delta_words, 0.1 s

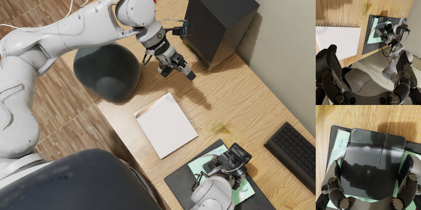R 251 935 30, 41 82 40, 74 -4 -67, 108. L 75 742 304, 55 71 -44, 56 -71 -44, 100. Camera 974, 0 96 27, 100 0 0

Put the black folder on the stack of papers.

R left 1 down 2 away 12 ccw 7 close 3 L tipaway 0 open 1
